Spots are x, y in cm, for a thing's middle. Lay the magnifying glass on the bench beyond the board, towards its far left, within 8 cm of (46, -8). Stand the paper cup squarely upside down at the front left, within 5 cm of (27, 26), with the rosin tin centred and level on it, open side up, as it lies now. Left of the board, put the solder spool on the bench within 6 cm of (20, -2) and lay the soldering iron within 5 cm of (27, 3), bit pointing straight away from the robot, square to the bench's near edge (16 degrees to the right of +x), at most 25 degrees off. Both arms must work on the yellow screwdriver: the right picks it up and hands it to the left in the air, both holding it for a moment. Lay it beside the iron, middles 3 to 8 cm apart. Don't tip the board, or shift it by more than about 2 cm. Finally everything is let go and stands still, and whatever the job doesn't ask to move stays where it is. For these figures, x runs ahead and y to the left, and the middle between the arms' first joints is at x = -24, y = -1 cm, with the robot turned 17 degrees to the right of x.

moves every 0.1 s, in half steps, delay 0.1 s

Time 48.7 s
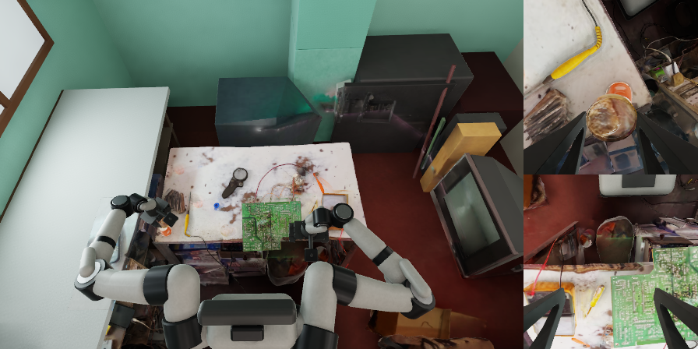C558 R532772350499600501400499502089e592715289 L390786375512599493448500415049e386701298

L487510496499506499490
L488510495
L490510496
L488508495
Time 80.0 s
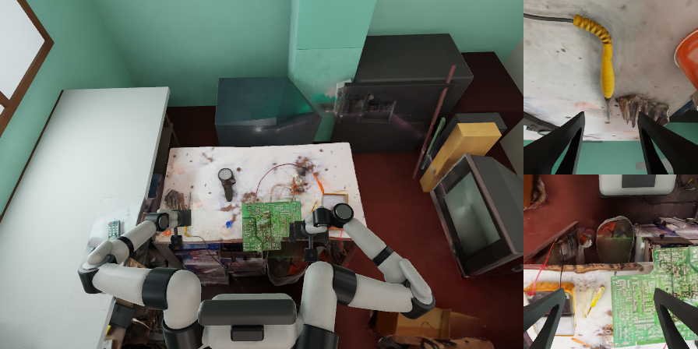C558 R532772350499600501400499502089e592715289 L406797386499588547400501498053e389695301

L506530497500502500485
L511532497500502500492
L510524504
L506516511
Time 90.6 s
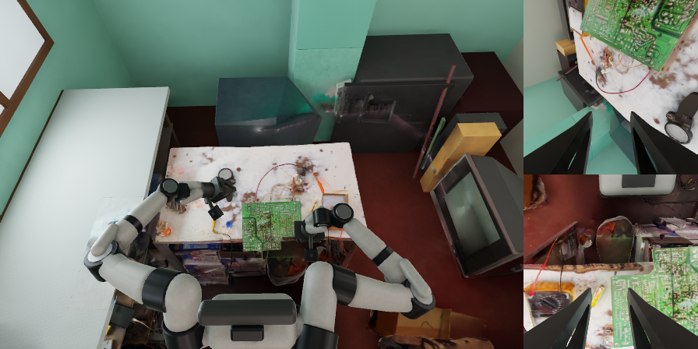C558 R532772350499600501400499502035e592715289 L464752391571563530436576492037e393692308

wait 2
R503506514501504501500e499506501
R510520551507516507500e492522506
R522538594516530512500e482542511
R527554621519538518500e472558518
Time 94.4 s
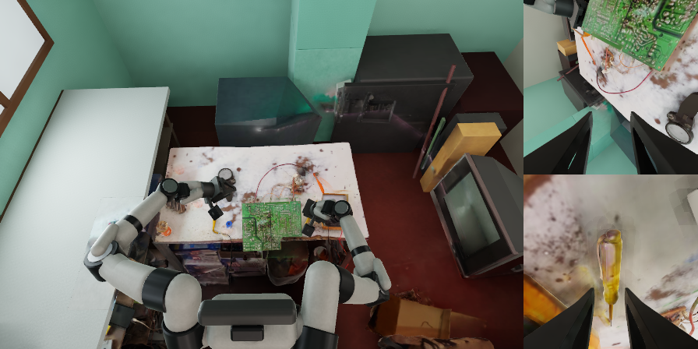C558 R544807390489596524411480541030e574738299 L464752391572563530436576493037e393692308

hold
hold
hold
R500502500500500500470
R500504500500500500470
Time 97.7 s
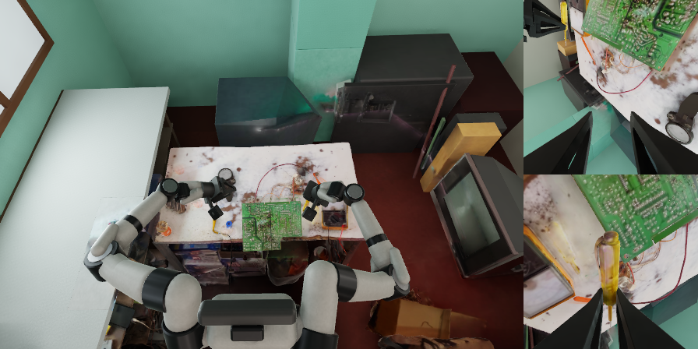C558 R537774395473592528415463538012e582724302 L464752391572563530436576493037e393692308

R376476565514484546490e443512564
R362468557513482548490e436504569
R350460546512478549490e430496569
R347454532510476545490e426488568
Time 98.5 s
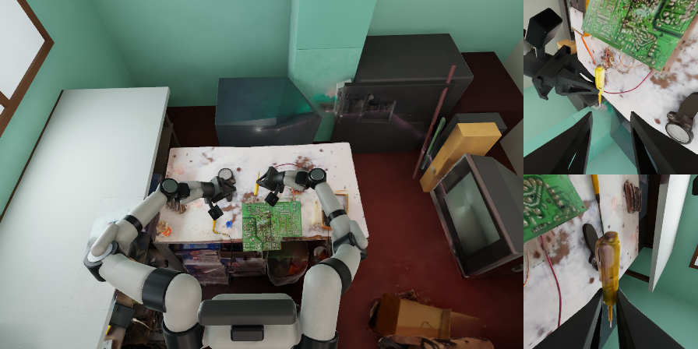C558 R485765408420557520445418513012e557723325 L464752391572563530436576493037e393692308

R425464490502484518490e456478527
R454476493502490510490e474486516
R482488499e488492508
R494492500
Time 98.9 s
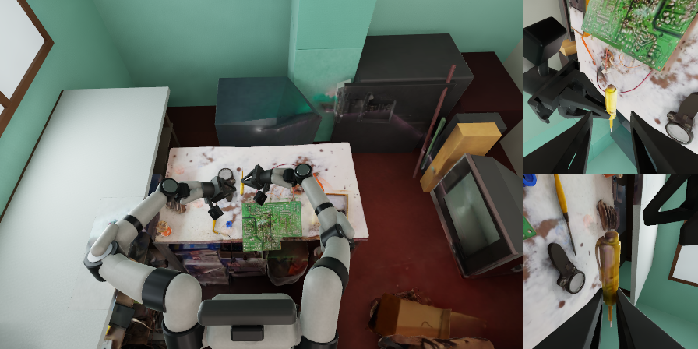C558 R472760406414549513452413508012e550720330 L464752391572563530436576493037e393692308

R499494501
R499494504
R497492503
R499492504
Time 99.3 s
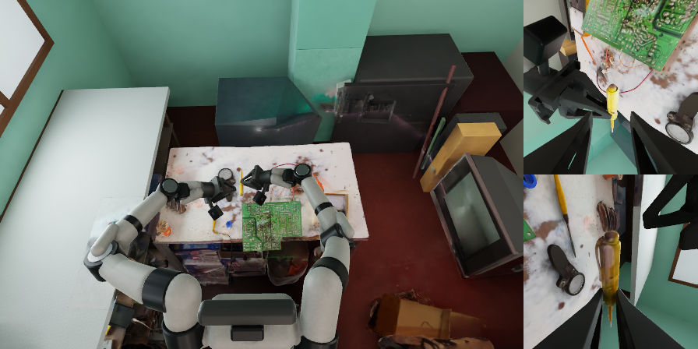C558 R472760406414549513452413508012e549720330 L464752391572563530436576493037e393692308

R497494503
R499496501
hold
hold
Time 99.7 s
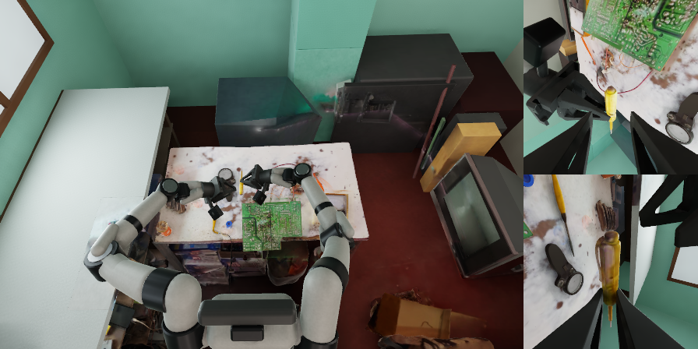C558 R471759406413548513453412508012e549719330 L464752391572563530436576493037e393692308

hold
L513510507
L523518513499498501500
L522516509
L517518508
L513520509
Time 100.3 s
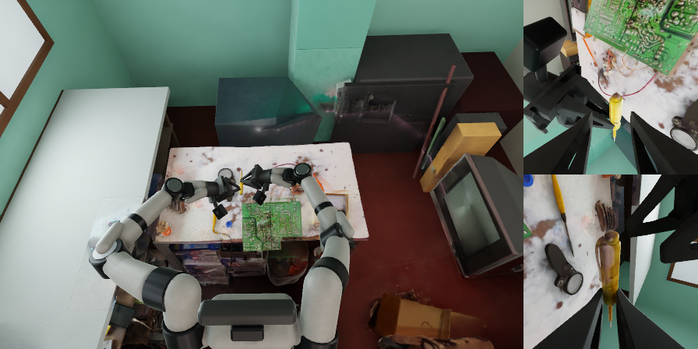C558 R471759406413548513453412508012e549719330 L468753393572563529437577492037e395694310

L516522509
L514518508
L509514508
L506512508
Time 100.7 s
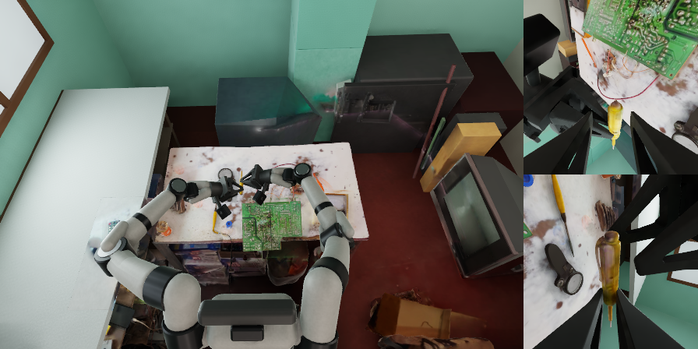C558 R471759406413548513453412508012e549719330 L471756394573563529437577492037e396696312

L506510508
L506512505
L506512505
L504512507
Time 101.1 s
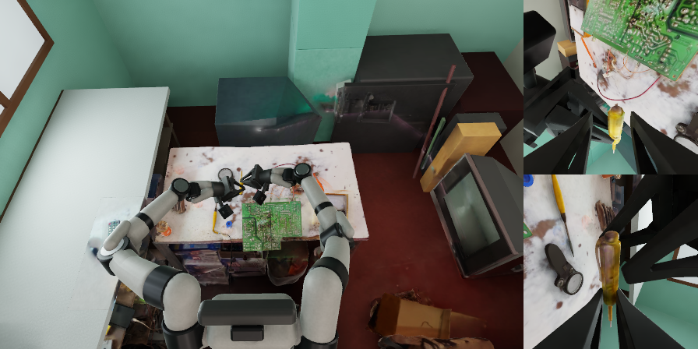C558 R471759406413548513453412508012e549719330 L472757395573562529437577492037e397698313

L502508504
L499506504
L497506503
L497504503
L499504501
L497504503
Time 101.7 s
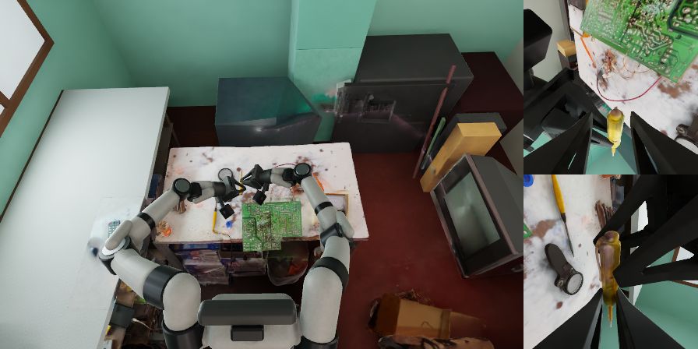C558 R471759406413548513453412508012e549719330 L473758395572563529437577492037e398698314

hold
hold
hold
L500502500500498500462
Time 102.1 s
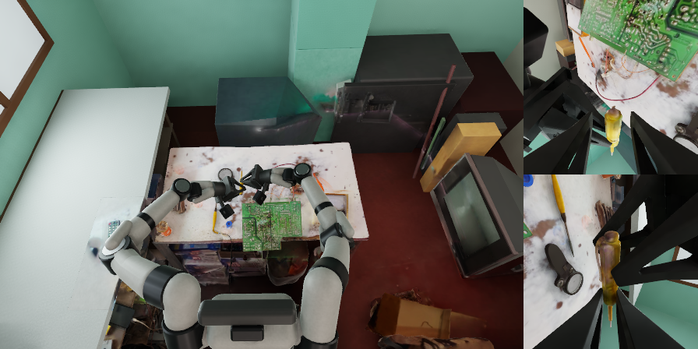C558 R471759406413548513453412508012e549719330 L472759395572563529436576492037e398698314

L497504500500498500462
L497504497499500501478
L500502497500500500485
L501502496500500500485
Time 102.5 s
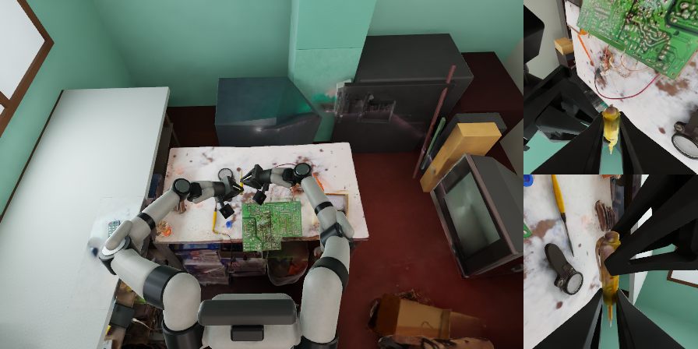C558 R471759406413548513453412508012e549719331 L472759396571563530436576491015e398698314

L500502497500500500485
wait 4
R500500500500500500522
R500500500500500500522
R500500500500500500517
hold
hold
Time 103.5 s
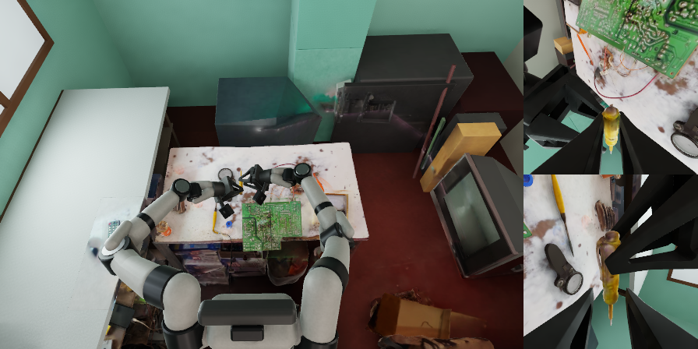C558 R471759406413548513453412508032e549719330 L472759396571563531436576491015e397698314

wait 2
R520490496
R535482495
R542482496
R530494498
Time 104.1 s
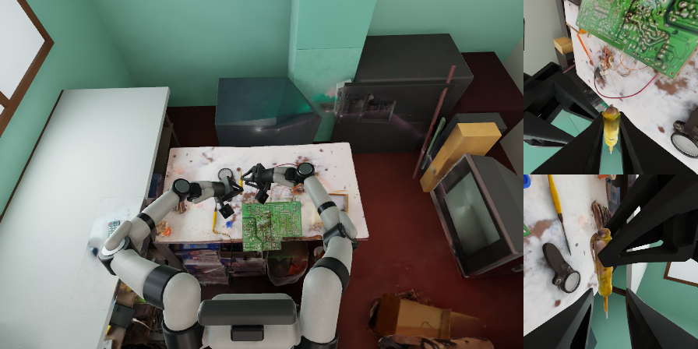C558 R474756406412546513455411508032e552718330 L472759396571563531436576491015e397698314

R520496494
R518494492
R521492495
R518494495
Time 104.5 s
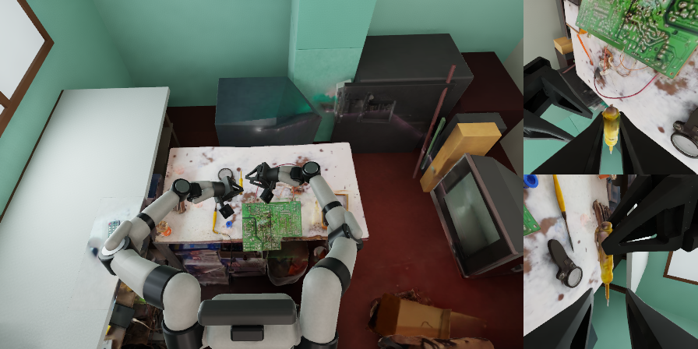C558 R479754406412546514454411508032e555717329 L472759396571564531436576491015e397698314

R514496494
R511498494
R513500495
R511498494
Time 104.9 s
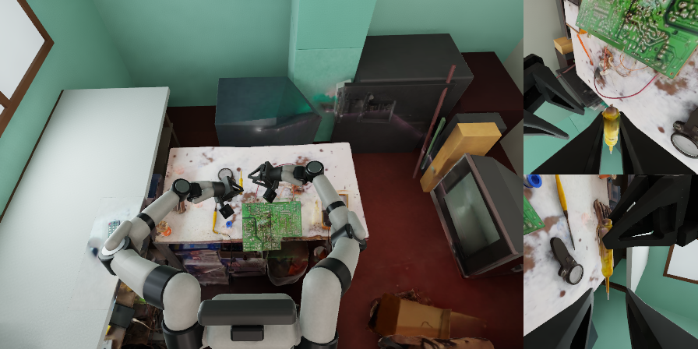C558 R481753406412546514454411508032e557716328 L472759396571564531436576491015e397698314

R511496494
R510498495
R506502497
R503502497
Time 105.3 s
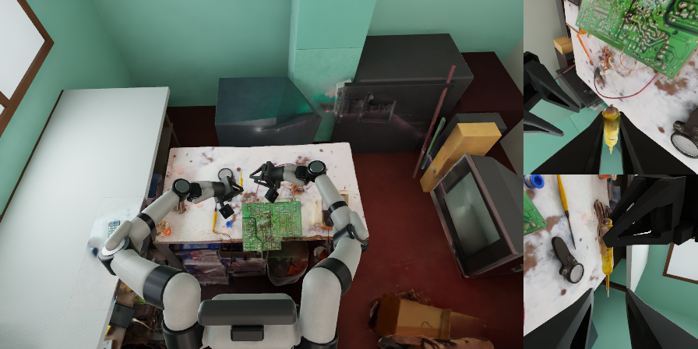C558 R482752405412546514454411508032e558715328 L472759396571564531436576491015e397698314

R503502497
R503502497
R503502497
hold
hold
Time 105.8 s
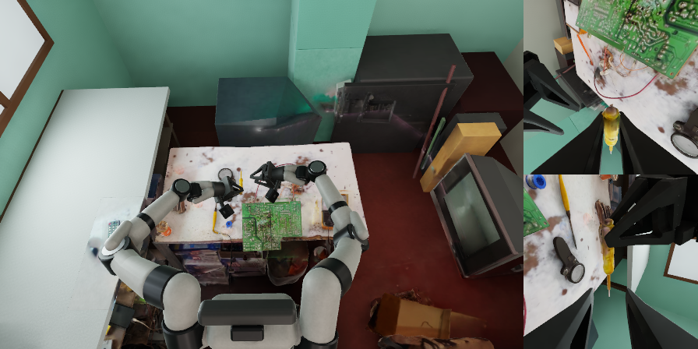C558 R483752405413547513454412508032e558715328 L472759396571564531436576491015e397698313

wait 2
L477504492500500508490
L456506483501500517490
L436522484501500525490
L432532491504500528490
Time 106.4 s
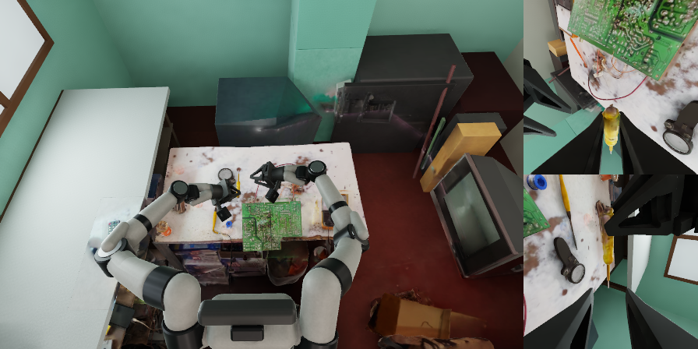C558 R483752405413547513453412508032e558715328 L467761393567568530431572491015e396696312

L442538489502500527490
L446544488501500525490
L445546495504500525490
L443546496504500525490
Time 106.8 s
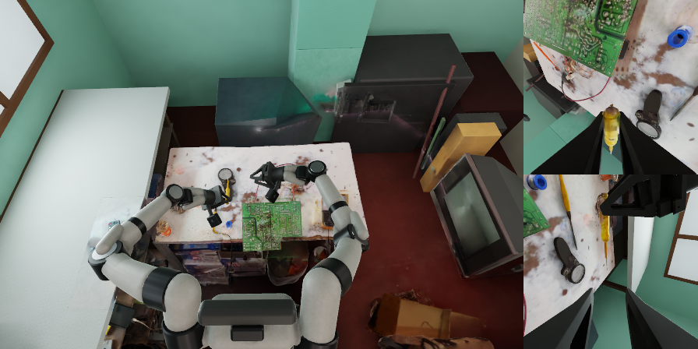C558 R483752405413547513453412508032e558715328 L456769390554579530419558493015e394694309

L443550493501498525490
L442552492501498525490
L439554492502498527490
L437556491502498527490
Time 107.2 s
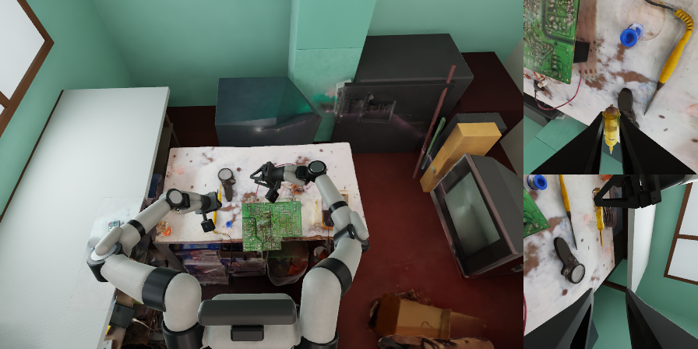C558 R483752405413547513453412508032e558715328 L446779389540586531410543495015e393694308

L440556491501498525490
L440554491501498525490
L443556491502498527490
L447556489501500525490
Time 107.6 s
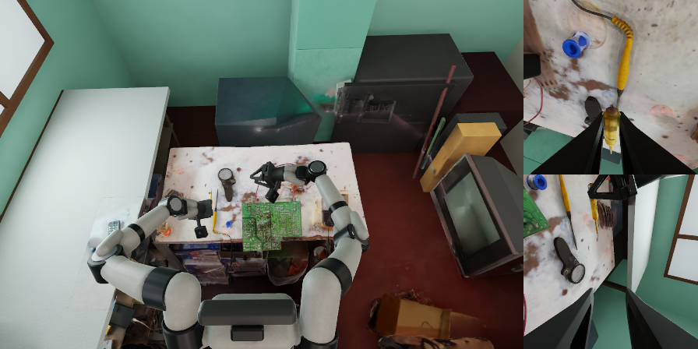C558 R483752405413547513453412508032e558715328 L436789387524592532404527495015e393696307

L453552489501500523490
L470534497500498514490
L487530496500498511490
L490530496502500513490
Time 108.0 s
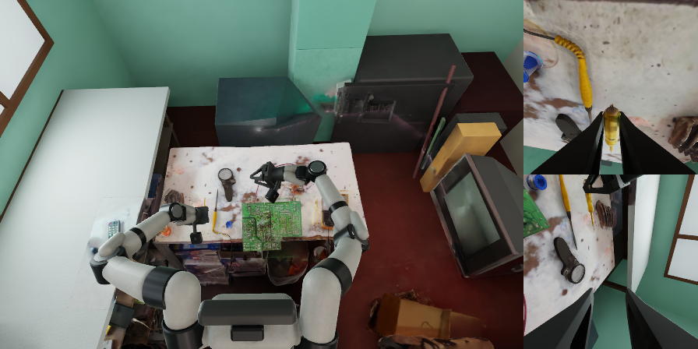C558 R483752405413547513453412508032e558715328 L428798385511594533401514495015e393698307

L493534490502500513490
L493530490500498511490
L494522495500500508490
L496516499502500507490
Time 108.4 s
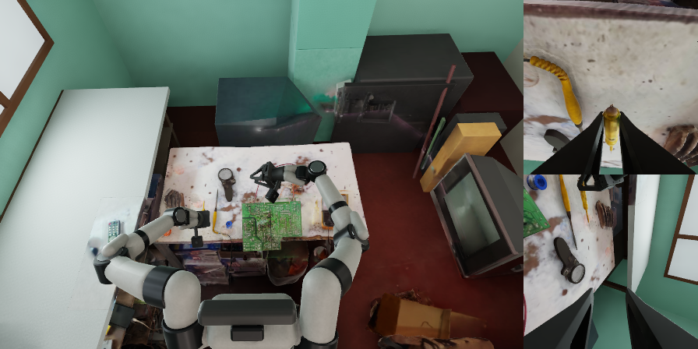C558 R483752405413547513453412508032e558715328 L427803383504594533400506495015e394701308

L494514500500498506490
L494514497500498506490
L494514497
L493514496500500506490
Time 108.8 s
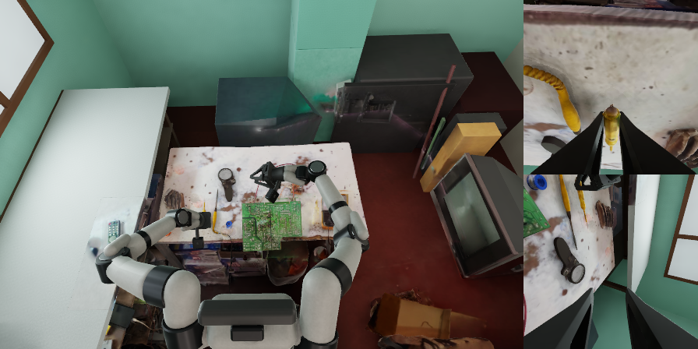C558 R483752405413547513453412508032e558715328 L426805383501594534400503495015e394702308

L494514497
L494510500
L494506500
L496504502
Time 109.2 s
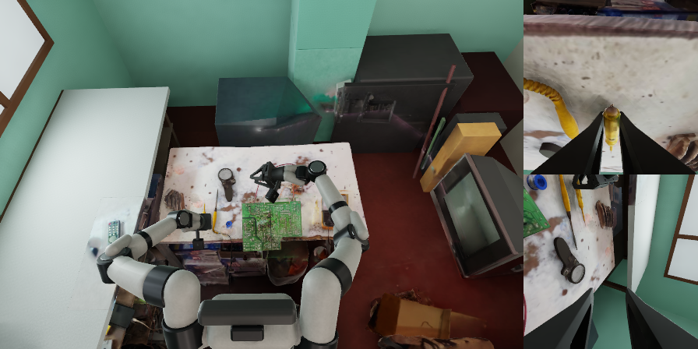C558 R483752405413547513453412508032e558715328 L426807382500594533400502496015e395703308

L496504502
L496504502
L493504502
L494502500
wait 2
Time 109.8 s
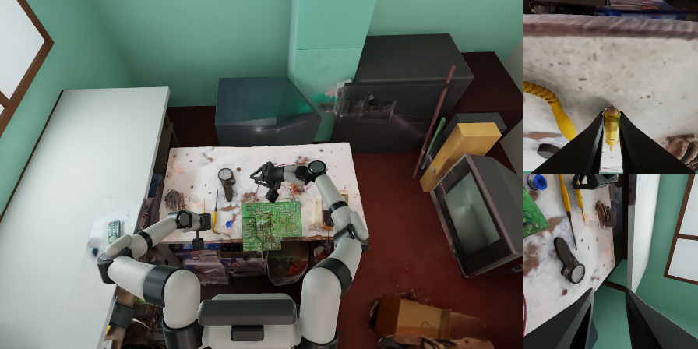C558 R483752405413547513453412508032e558715328 L426807382500594533400501495015e395703308

hold
L500500500501500501518
L500500500501500501518
L501500499500500500516
hold
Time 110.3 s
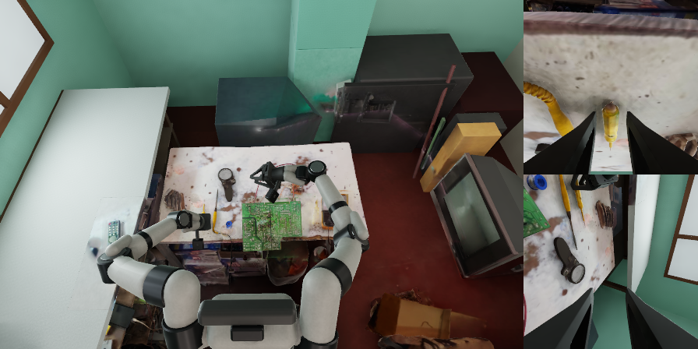C558 R483752405413547513453412508032e558715328 L425807382499594534400500495031e395703308

hold
hold
hold
L500476500
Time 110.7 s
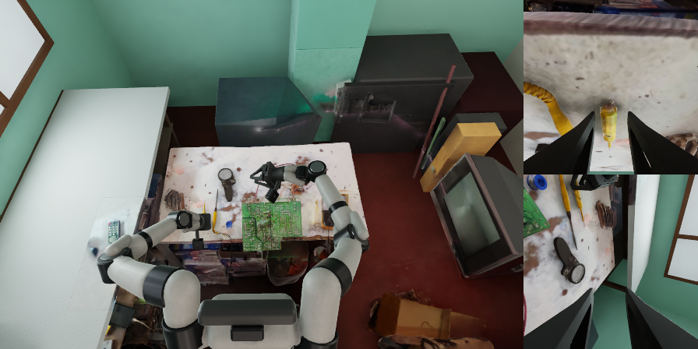C558 R483752405413547513453412508032e558715328 L425807382499594534400500495032e394702308

L500450500
L498416487
L495394473
L492400446
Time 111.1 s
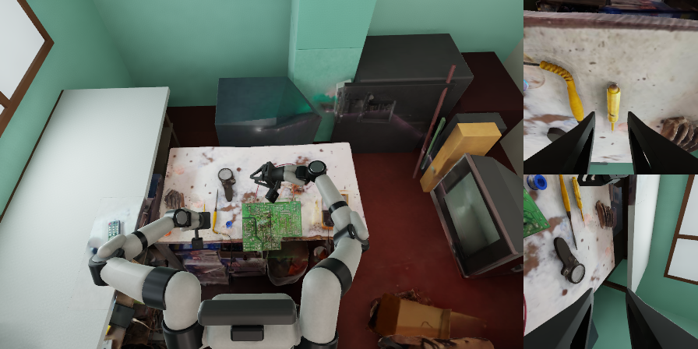C558 R483752405413547513453412508032e558715328 L427797379500594534400501495032e392695304

L488410434
L490416425
L491412431
L490442464
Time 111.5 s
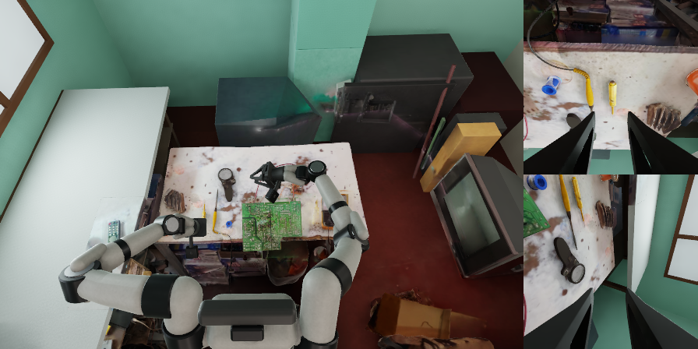C558 R483752405413547513453412508032e558715328 L427780364500595533400501496032e388681293

L490476496
L495496506
L497498506
L499496504
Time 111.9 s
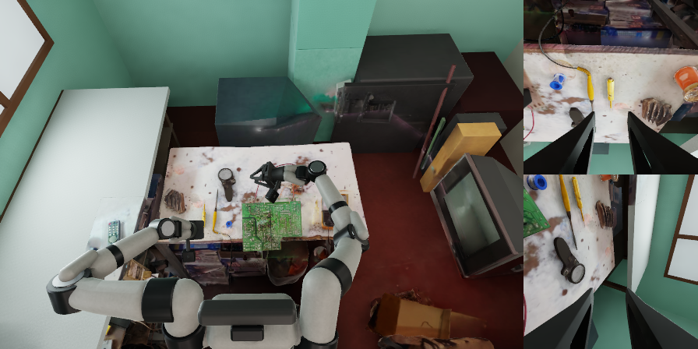C558 R483752405413547513453412508032e558715328 L427775361499594534400501496032e387676287

L499496504
L499498504
hold
hold
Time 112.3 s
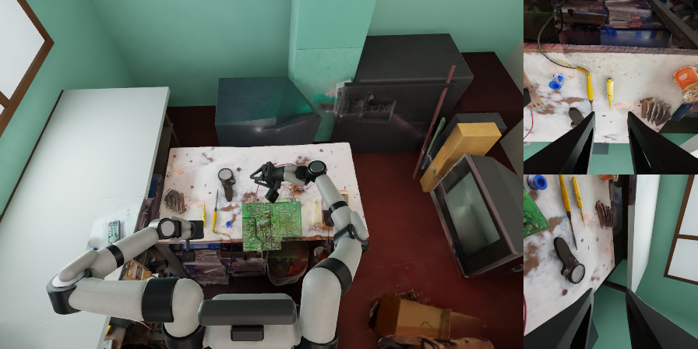C558 R483752405413547513453412508032e558715328 L426775361499594534400500495032e387676287

hold
hold
hold
hold
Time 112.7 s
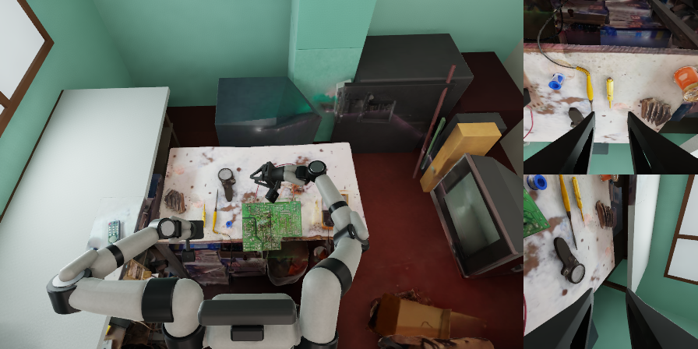C558 R483752405413547513453412508032e558715328 L426775361499594534400500495032e387676287

hold
hold
hold
hold
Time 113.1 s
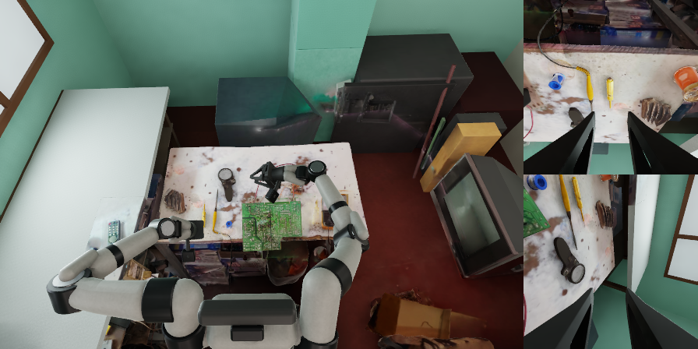C558 R483752405413547513453412508032e558715328 L426775361499594534400500495032e387676287

done
